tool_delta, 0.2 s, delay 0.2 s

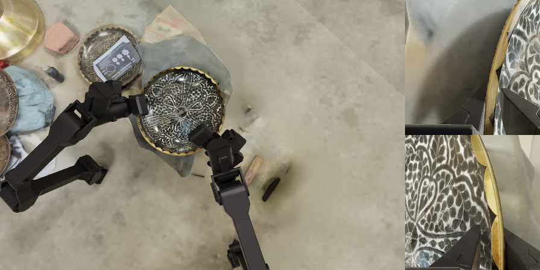R 33 830 194, -14 60 79, 67 64 -37, 6. L -186 837 297, 63 61 47, 75 -65 -15, 7. Camera 1113, 0 98 22, 100 0 0

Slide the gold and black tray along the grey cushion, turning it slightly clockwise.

R489485511497506504494 L526489504499499501493
